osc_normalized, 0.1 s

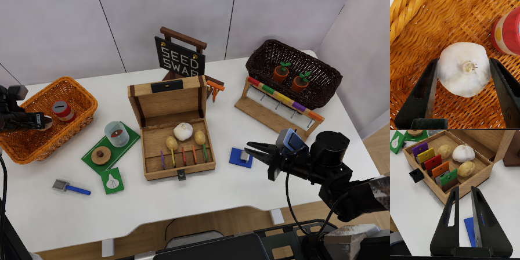R 262 -179 183, 62 72 -31, 76 -65 0, 16. L 527 433 65, 52 -7 -85, -11 -99 1, 57. Camera 45 7 757, 46 -9 -89, -18 -98 0

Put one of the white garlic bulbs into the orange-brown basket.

[0.000, 0.000, 0.000, 0.000, 0.000, 0.000, 0.70, 0.000, 0.003, -0.022, 0.000, 0.000, 0.000, 0.66]
